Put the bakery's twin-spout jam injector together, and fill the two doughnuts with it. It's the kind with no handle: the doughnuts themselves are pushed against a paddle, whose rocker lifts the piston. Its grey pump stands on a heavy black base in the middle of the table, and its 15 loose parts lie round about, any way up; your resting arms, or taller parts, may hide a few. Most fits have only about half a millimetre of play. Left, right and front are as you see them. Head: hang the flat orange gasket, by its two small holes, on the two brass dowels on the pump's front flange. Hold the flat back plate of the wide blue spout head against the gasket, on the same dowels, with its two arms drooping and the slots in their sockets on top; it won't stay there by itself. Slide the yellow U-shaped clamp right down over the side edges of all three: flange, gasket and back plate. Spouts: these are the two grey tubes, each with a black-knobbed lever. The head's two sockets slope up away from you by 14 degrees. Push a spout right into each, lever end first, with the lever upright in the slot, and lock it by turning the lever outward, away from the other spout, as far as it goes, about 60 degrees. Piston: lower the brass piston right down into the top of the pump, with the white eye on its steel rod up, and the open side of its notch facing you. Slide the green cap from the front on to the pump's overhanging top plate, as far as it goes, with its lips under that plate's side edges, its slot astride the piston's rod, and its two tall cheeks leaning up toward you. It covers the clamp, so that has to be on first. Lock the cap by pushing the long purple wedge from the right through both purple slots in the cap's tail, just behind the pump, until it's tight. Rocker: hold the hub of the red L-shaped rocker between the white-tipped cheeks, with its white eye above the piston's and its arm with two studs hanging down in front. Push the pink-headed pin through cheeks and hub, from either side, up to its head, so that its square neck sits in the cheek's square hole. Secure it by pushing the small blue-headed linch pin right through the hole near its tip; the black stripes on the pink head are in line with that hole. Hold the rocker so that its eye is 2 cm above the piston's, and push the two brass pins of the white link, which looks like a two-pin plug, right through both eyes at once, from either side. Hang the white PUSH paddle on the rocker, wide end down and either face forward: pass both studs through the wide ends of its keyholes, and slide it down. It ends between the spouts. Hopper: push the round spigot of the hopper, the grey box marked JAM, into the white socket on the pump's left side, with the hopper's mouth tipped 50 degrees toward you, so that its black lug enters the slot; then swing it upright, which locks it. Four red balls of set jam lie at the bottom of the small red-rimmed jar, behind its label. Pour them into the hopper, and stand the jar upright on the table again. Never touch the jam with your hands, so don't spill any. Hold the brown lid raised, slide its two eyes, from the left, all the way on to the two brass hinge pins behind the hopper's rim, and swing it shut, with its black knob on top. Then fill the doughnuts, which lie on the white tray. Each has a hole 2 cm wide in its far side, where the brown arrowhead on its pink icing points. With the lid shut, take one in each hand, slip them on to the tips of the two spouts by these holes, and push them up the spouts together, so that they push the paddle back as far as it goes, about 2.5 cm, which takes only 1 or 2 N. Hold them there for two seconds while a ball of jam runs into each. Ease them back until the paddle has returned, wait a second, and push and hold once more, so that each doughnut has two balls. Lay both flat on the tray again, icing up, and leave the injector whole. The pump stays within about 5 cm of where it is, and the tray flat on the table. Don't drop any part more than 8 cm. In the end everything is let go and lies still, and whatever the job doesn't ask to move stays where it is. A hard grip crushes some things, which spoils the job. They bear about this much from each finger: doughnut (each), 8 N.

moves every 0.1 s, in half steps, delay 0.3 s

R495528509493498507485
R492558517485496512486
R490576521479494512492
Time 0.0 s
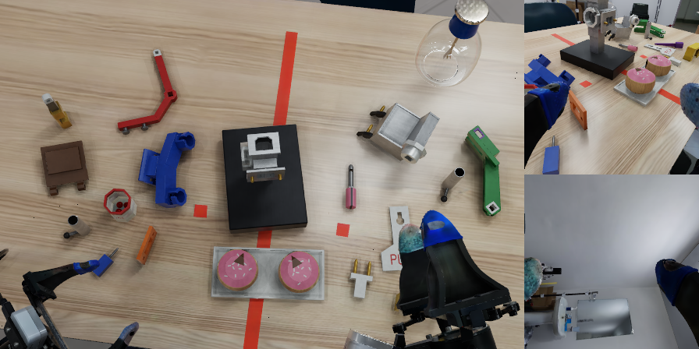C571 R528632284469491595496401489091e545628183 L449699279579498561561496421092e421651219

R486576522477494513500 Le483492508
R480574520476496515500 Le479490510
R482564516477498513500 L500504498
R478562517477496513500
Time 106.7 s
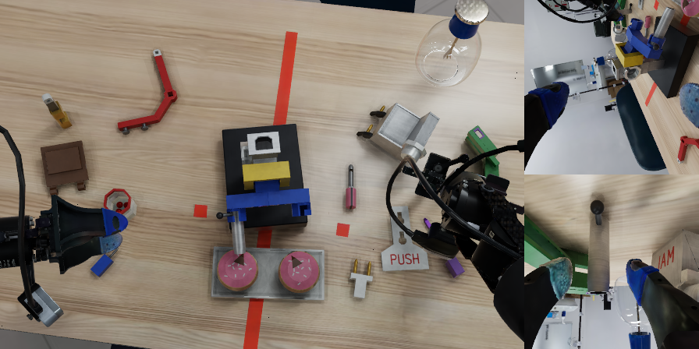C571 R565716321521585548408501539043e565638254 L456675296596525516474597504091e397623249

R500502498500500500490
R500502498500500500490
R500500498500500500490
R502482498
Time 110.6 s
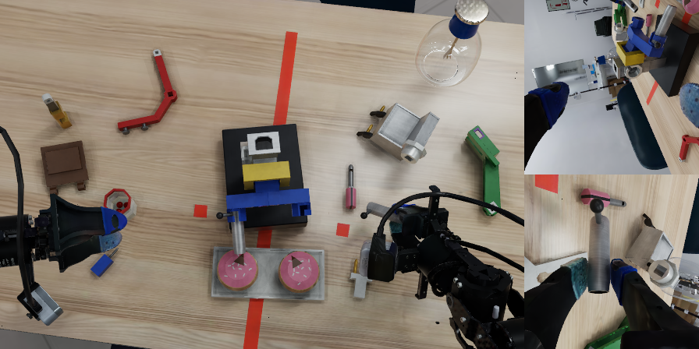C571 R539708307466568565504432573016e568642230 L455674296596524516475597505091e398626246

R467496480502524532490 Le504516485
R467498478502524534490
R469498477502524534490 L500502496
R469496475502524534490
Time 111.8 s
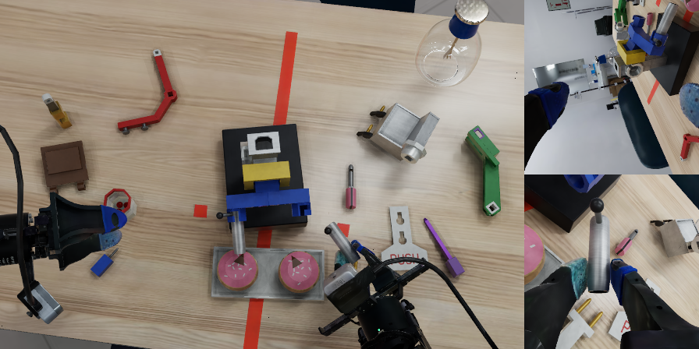C571 R523704295467540586577459549016e557649214 L455674297596524517475597505091e399630242

R472502487500528532490 Le508518485
R473508489497528530490
R475518491495528529490
R471518497495526529490
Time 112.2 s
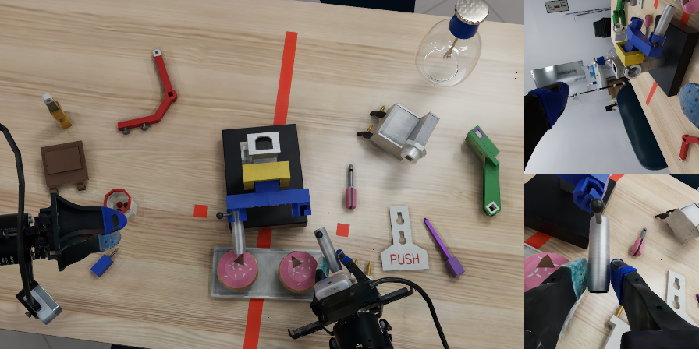C571 R518703292474532591592479533016e548652209 L455674297596525516474596505091e399631241

R472520501495524525490
R483510510498514514490 L507504509495512509500e513526509
R494502517498506504490 L512508517492522515500e519534526
R502500514 L513494529501514506500
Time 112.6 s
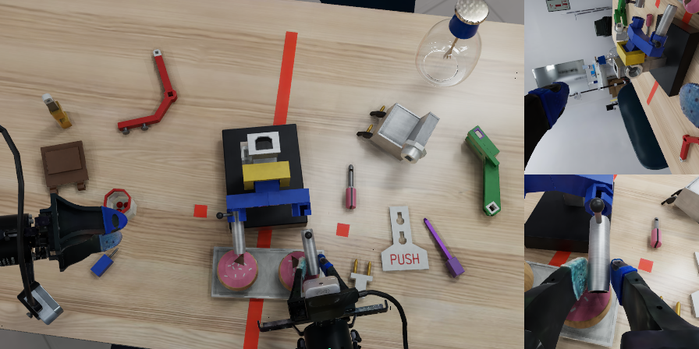C571 R513705291484529594599500517016e539655207 L455674296596524516475597505091e400632241

R501502506 L505498522503516506500
R502504502 L499512506499520508500
R502502504 L497514506499520506500
R502504502 L499504510500512502500
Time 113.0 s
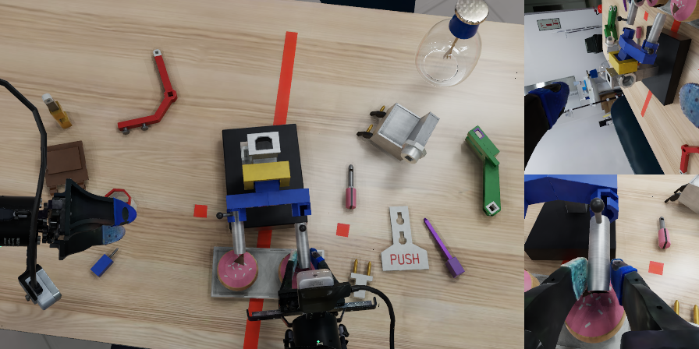C571 R511705294487528595599504513016e536657208 L457676298595532503468595504091e402636244

R500502502 L501504508500512504500e505498528
L498508502501518506500e506496536
L494510505499522508500
L495504511500512504500
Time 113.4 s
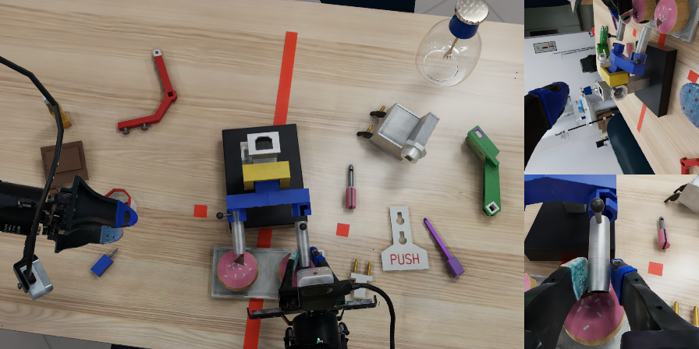C571 R511705294487529595599504513016e536657209 L457679297593536491464593506091e405639249

L503498510
L500498504e497494506
Le497492506
L498498504
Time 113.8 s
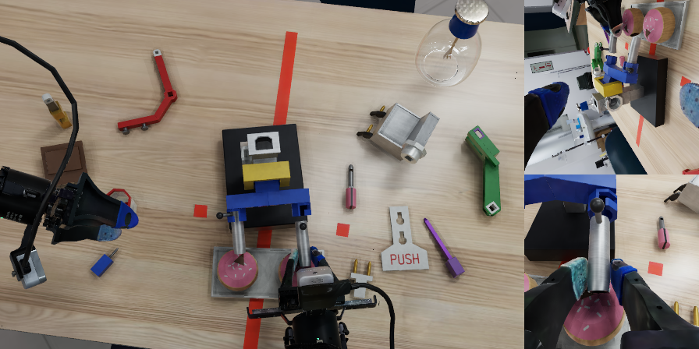C571 R511705294487529595599504512016e536657209 L457681297590540481461592508091e406639255

L499496506
hold
hold
hold
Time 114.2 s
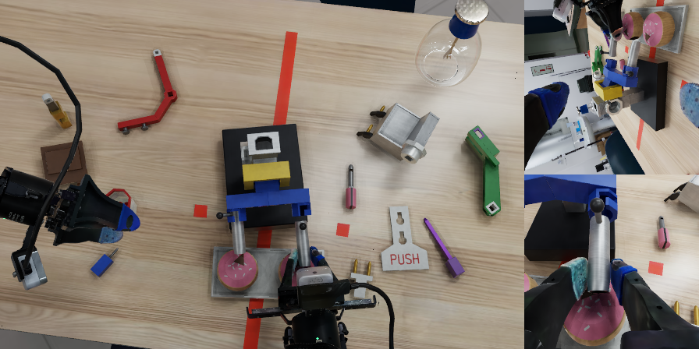C571 R511705294487529595599504512016e536657209 L457681297589539479461592509091e406639255

hold
hold
hold
R502502504
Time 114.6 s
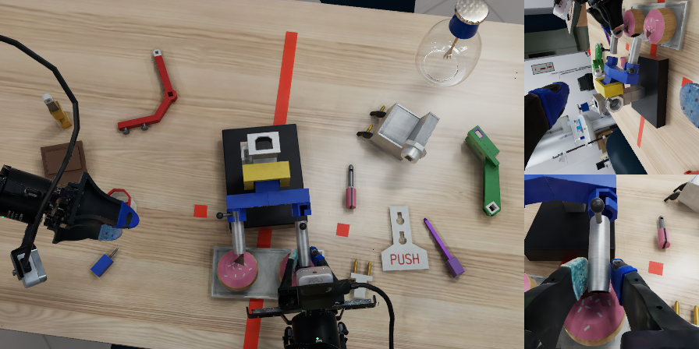C571 R511705294487529595599504512016e536657209 L457681297590539480462592509091e406638255

R505502507
R505502506498502500490
R504504502
hold
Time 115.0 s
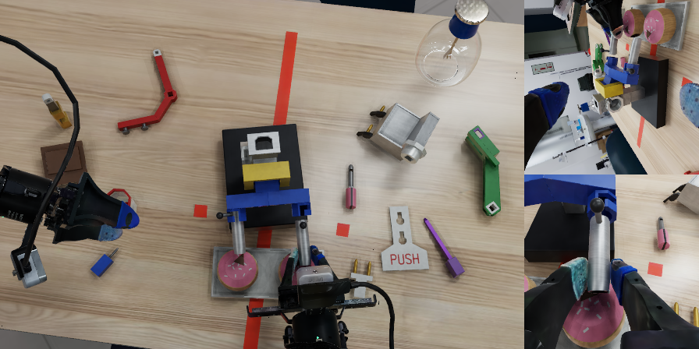C571 R511705295488529595599504512016e536657209 L457681297590539480462592509091e406638255

hold
hold
hold
R498500500
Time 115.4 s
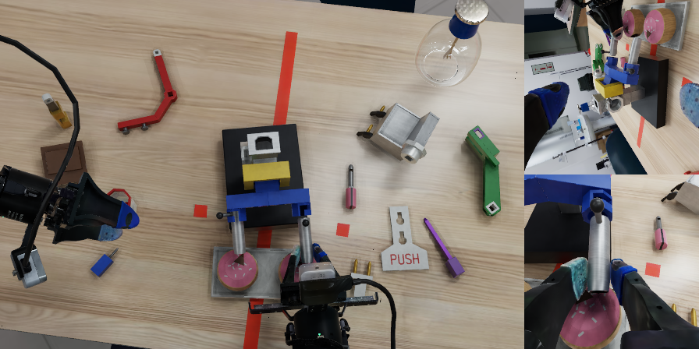C571 R512705296488530595599504511016e535657209 L457681297590539480462592509091e406638255

hold
R496498500500498500490
hold
hold
R498498502502496500490
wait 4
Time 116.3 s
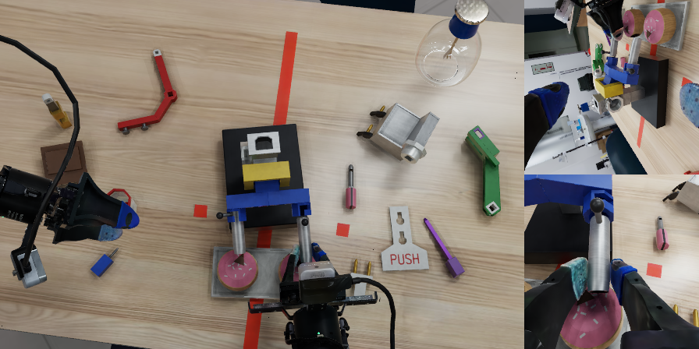C571 R512705296488530595599504511016e535657210 L457681297590539480462592509091e406638255

R498500502
R498498504
R497496508
R497496508
R499496506
R498498504
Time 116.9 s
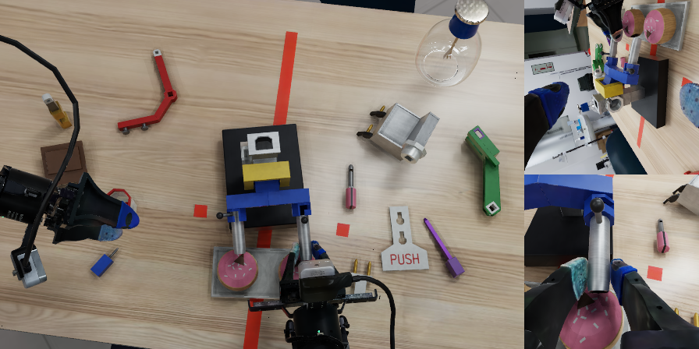C571 R512705297487529595599504512016e535657210 L457681297590539480462592509091e406638255

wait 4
R499498506
R497496510500500498490
R497496512
R499496512
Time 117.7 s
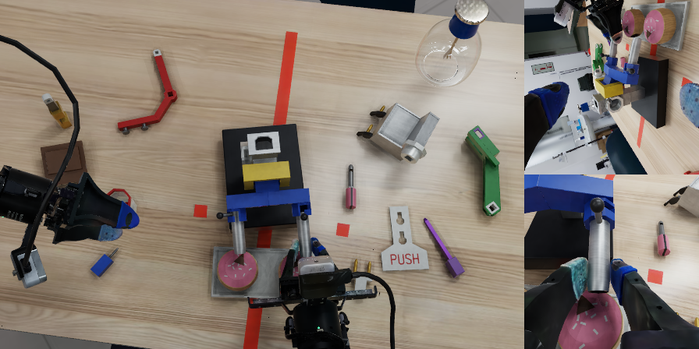C571 R511705298487529595599504512016e536658211 L457681297590539480462592509091e406638255

R500496514
R499496512
R499496508
hold
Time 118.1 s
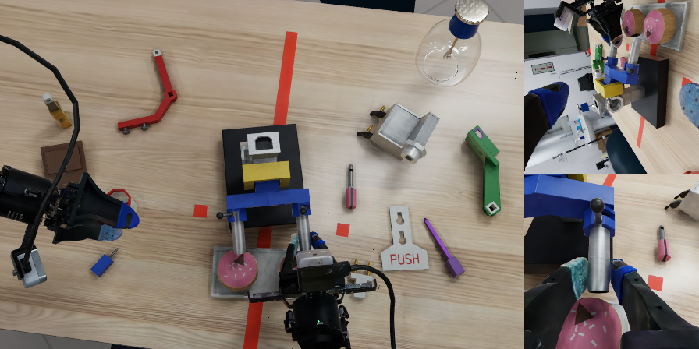C571 R511704300487530595599503513016e536658212 L457681297590539480462592509091e406638255

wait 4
R500500500500498514490
R500500498497494527490
R502500498497490530490
R500498500498490532490
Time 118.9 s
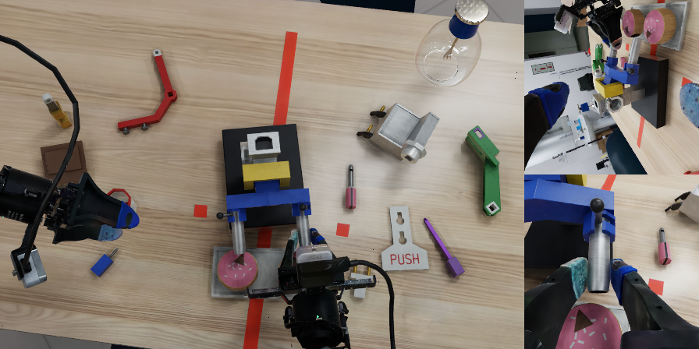C571 R511704301487530594599505512016e536658213 L457681297590539480462592509091e406638255

R500500500497490530490
R502498500499490530490
R502498500497490530490
R502500500497492530490
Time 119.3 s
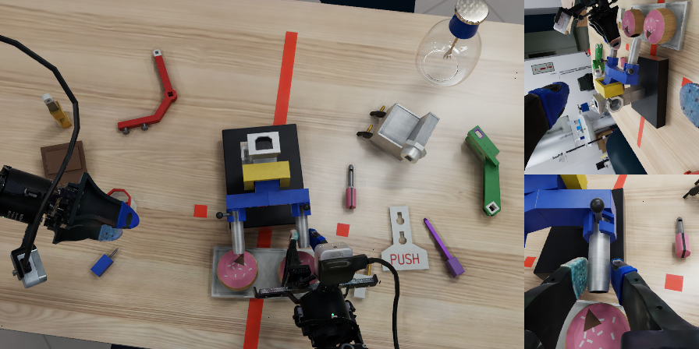C571 R511705301475528593595527517016e538658213 L457681297590539480462592509091e406638255

R502500500497492530490
R504500500497492530490
R506500499500496518490
R506502499
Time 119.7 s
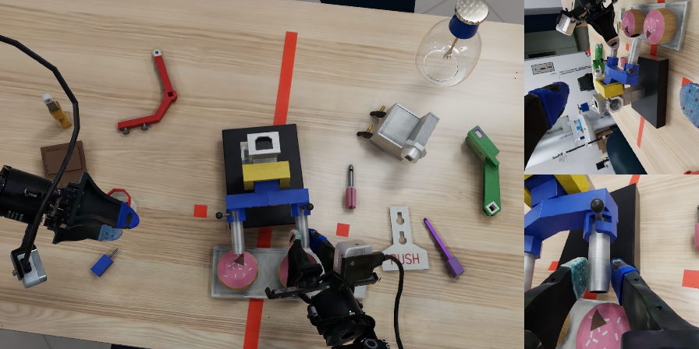C571 R511705301463523590585548522016e541658214 L457681297590539480462592509091e406638255

R506500499
R506500499
R506500499
R506500499
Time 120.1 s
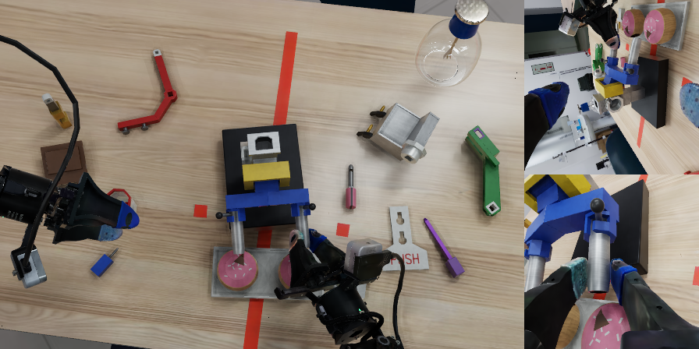C571 R511705301458520589578557524016e541658216 L457681297590539480462592509091e406638255

R504500500
hold
hold
hold
hold
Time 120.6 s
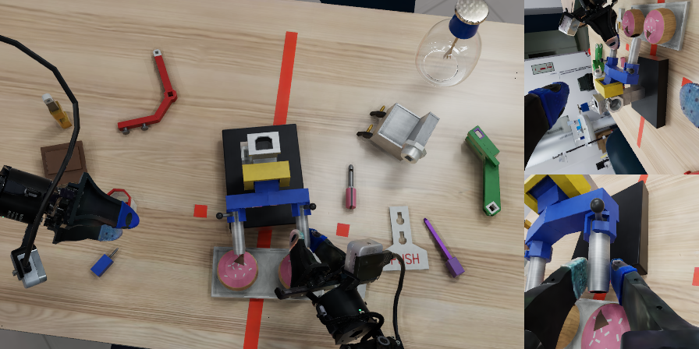C571 R511705301458519589578557524016e541658216 L457681297590539480462592509091e406638255

hold
R502502500498500500514
R502502500498500498514
R498502498500498498510
R496502498
R498502496
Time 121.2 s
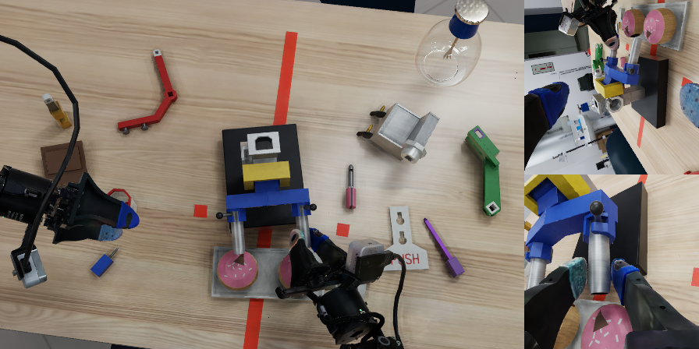C571 R512705301459519589578557524023e541658216 L457681297590539480462592509091e406638255

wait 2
R498502500500504486500
R498502498503508470500
R494498497504508465500
R494500497502510466500
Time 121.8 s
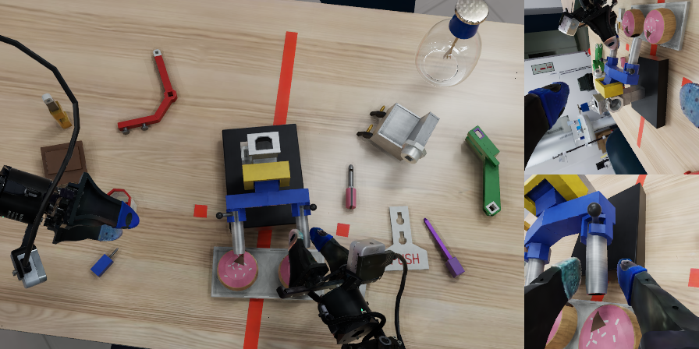C571 R512705301460520589580555524029e541658215 L457681297590539480462592509091e406638255

R494498499502510468500
R494498499504510467500
R496498498504510465500
R494498499502510466500
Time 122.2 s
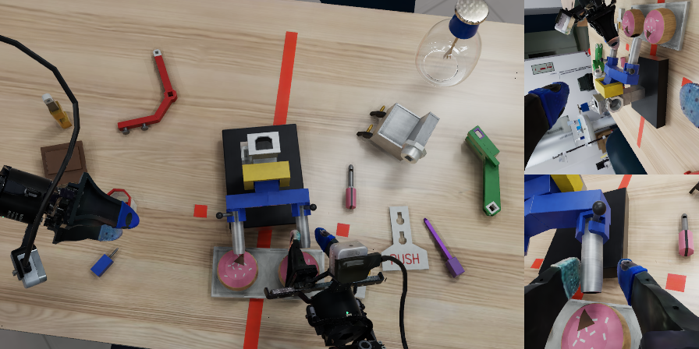C571 R513705301472527592593531519029e540658213 L457681297590539480462592509091e406638255

R494498499500506482477
R494498499500502498477
R498500498500500502488
R498500498500500502490
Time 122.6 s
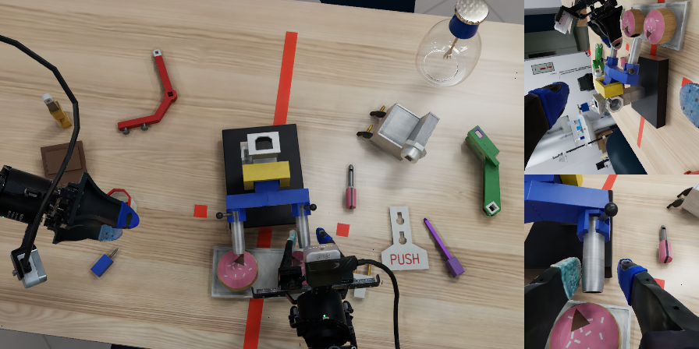C571 R512704301485530594599507513023e537658212 L457681297590539480462592509091e406638255

R500500498500500500490
R500500498500500500490
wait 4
R500500498494500515490
R500500498489498529490
R496498500492494533490
R500498504495490531490
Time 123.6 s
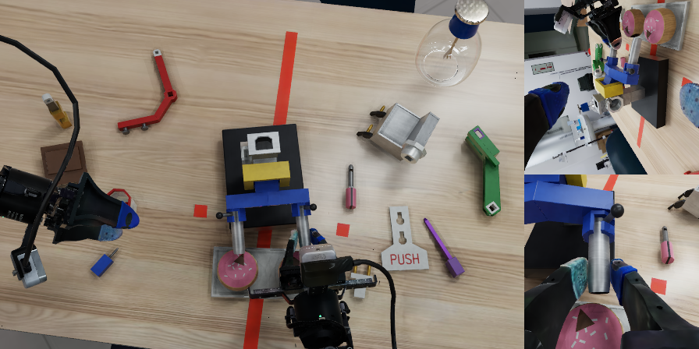C571 R511704301485530594599509513016e536658212 L457681297590539480462592509091e406638255

R500498504497490530490
R500498504497490530490
R500498502498490532490
R500498502498490532490
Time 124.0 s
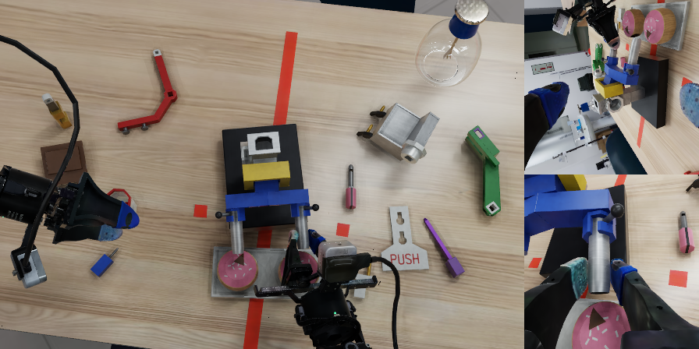C571 R511704300474530592593533516016e539658212 L457681297590539480462592509091e406638255

R502500502500494518490
hold
R502500504
R502500504
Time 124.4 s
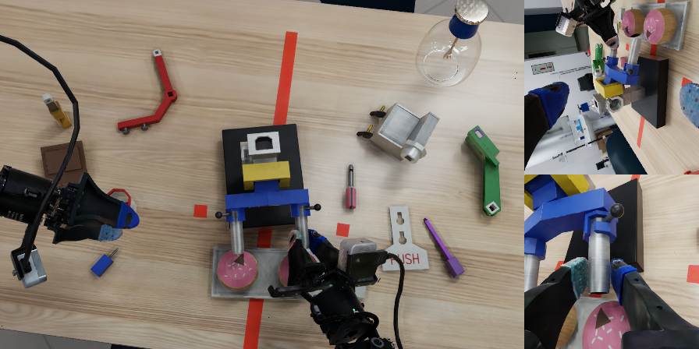C571 R511705301462525589583552520016e541657214 L457681297590539480462592509091e406638255

hold
hold
R502500502500500500527
R502500502500500500527
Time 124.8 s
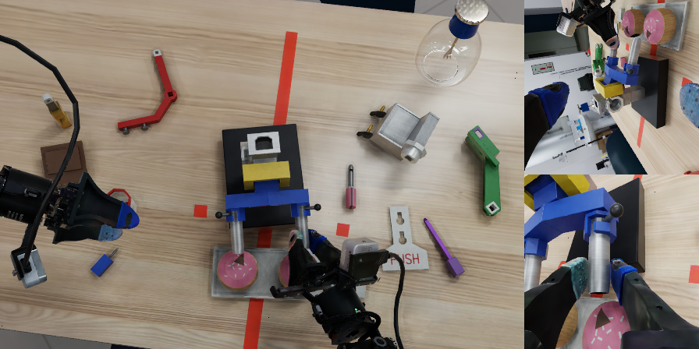C571 R511705301461524589582553521016e541657214 L457681297590539480462592509091e406638255

R500500500500500498519
hold
hold
hold
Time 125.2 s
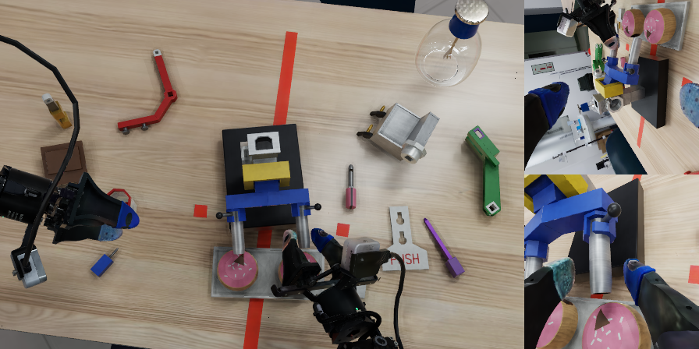C571 R511705301461524589581554521040e541657214 L457681297590539480462592509091e406638255

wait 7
R510492479
R517486458
R524482465503492492500
R522476485506484485500
R525472505511478477500
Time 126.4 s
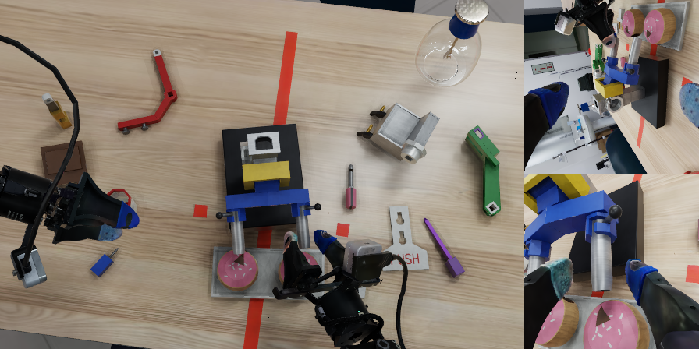C571 R512704299461524589582553521042e543656213 L457681297590539480462592509091e406638255

R521476510511476475500
R522482516511476473500
R522486520511476471500
R524492519509476471500
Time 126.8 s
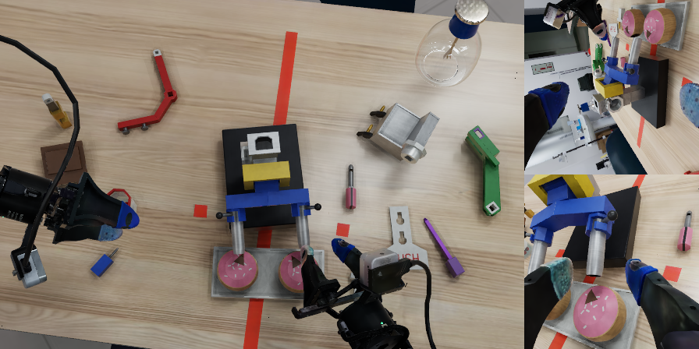C571 R517699296455526585585541532042e550652210 L457681297590539480462592509091e406638255

R522496520509476471500
R525500521507478469500
R524506517505478469500
R526508517505478469500
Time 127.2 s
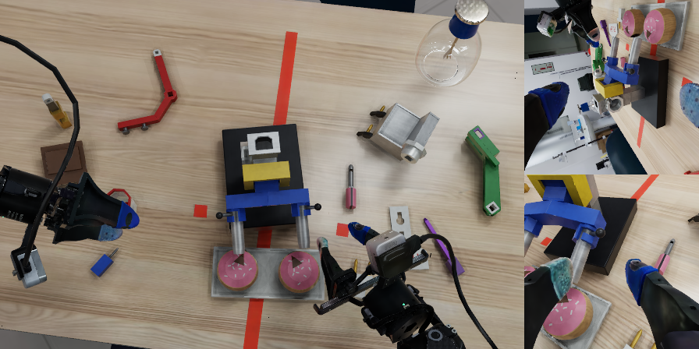C571 R521696300447530580585520549042e556650214 L457681297590539480462592509091e406638255

R526510519505478469500
R526510519505478469500
R528510519504478467500
R530508519504480467500
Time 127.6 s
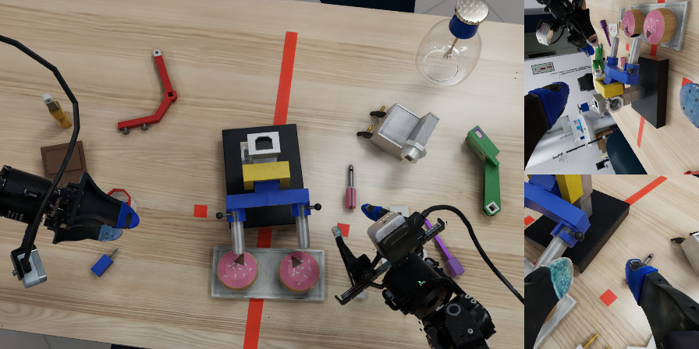C571 R525695304443537573578498563042e561648220 L457681297590539480462592509091e406638255

R530508519504480467500
R528508519502480468500
R530508519502480468500
R530504519502480468500
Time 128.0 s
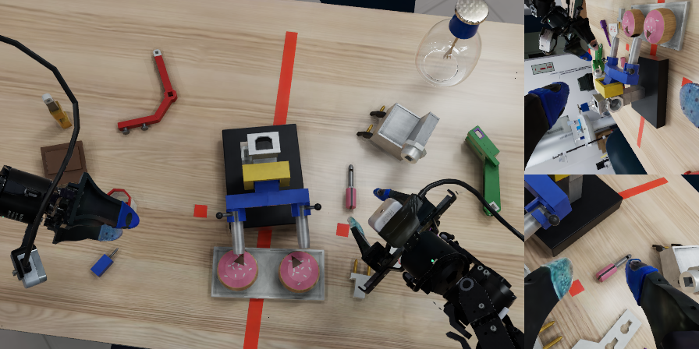C571 R529696309442547566565478573042e564646226 L457681297590539480462592509091e406638255

R530506519502480468500
R530504519505480469500
R530504519503480470500
R532502518502480468500
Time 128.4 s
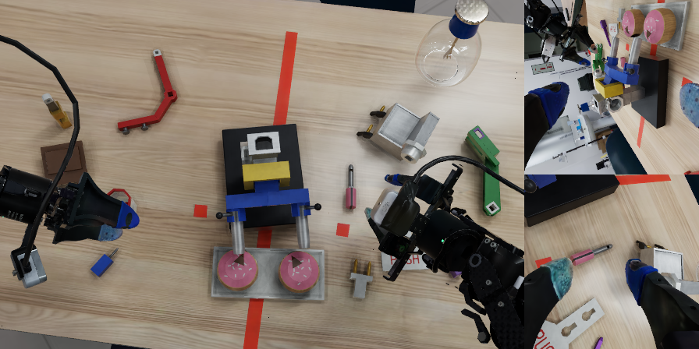C571 R534696313445559559546462580042e566644231 L457681297590539480462592509091e406638255

R530500519502480468500
R530502517502482468500
R528500517502482468500e512476531
R528500517502480468500e512474531
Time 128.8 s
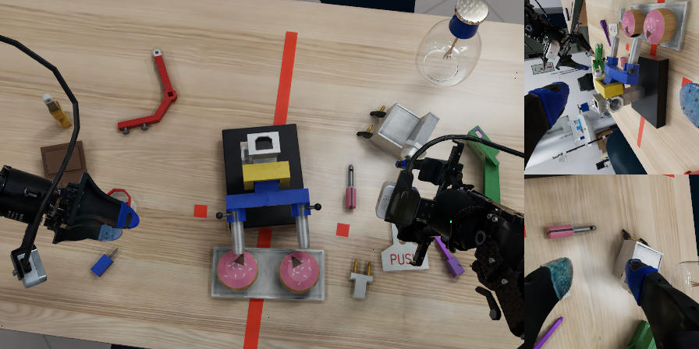C571 R538697317452569554523450584042e568642237 L457681297590539480462592509091e406638255

R535500520502480466500
R532500518502482468500
R528500519503482470500
R524500517501482470500
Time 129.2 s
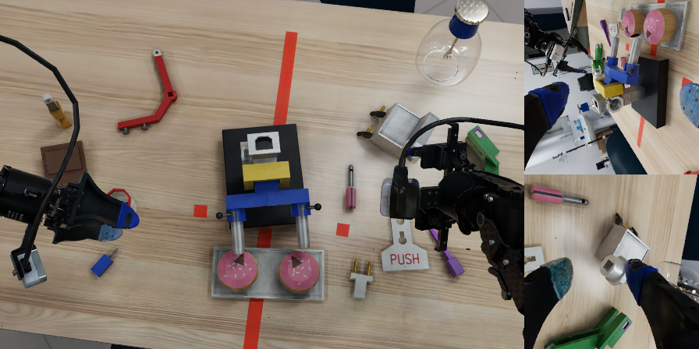C571 R543697320462578550498445584042e570638243 L457681297590539480462592509091e406638255

R526500517500482468500
R518502518502480468500
R518504518500480468500
R516504520500480468500
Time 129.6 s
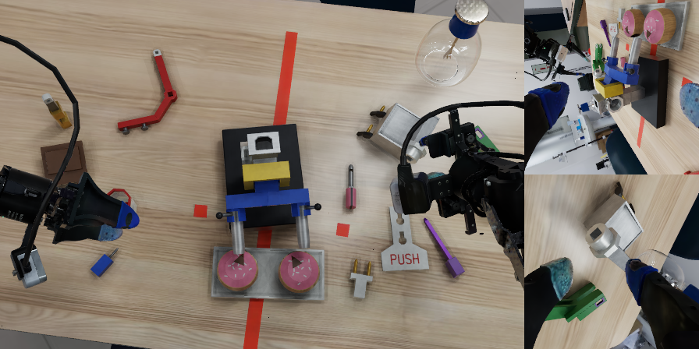C571 R549696324475584548474446580042e570635247 L457681297590539480462592509091e406638255

R514504520501482470500
R508510519501482470500
R502512520500480468500
R496518519500480468500
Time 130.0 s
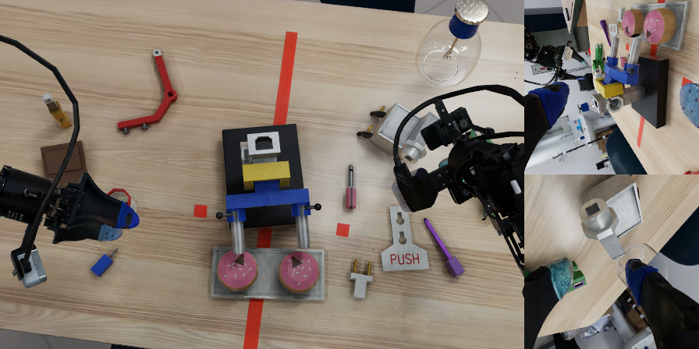C571 R553697328489587548450454573042e569634252 L457681297590539480462592509091e406638255

R494522519500480468500
R493530513499480470500
R493528511499482474500
R497522506500488480500
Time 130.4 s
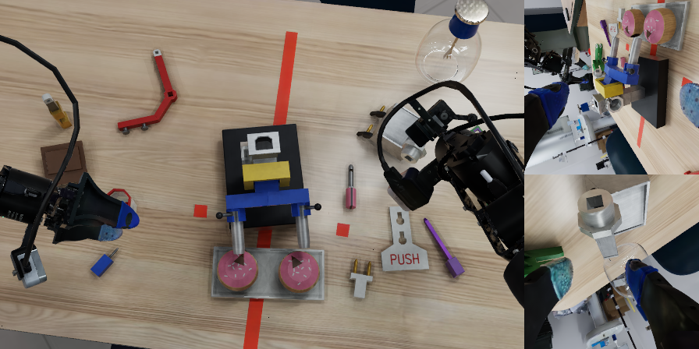C571 R552700331501588548431466564042e566634257 L457681297590539480462592509091e406638255

R499516508501496490500e483516506
R503516510e482516504
R503518506
R504518504
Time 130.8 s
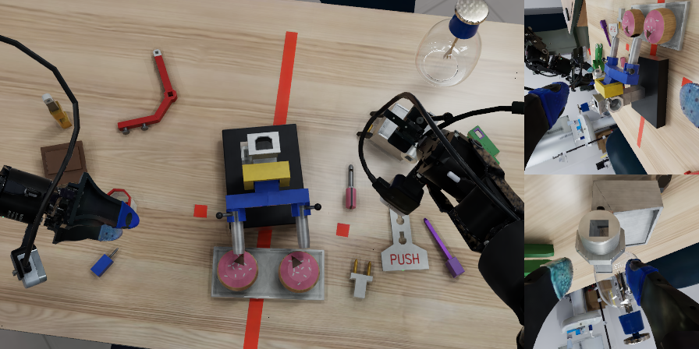C571 R551705333510587549419479555042e562636261 L457681297590539480462592509091e406638255

R503516506
R502512504
R502510502
R502508500
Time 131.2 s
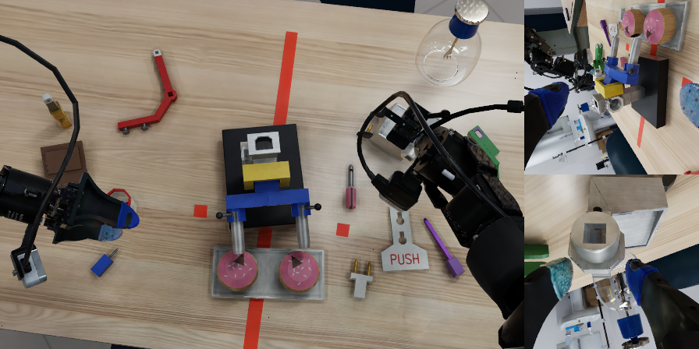C571 R551708335511586549419479555042e559638262 L457681297590539480462592509091e406638255

R500506500
R502504500
hold
hold
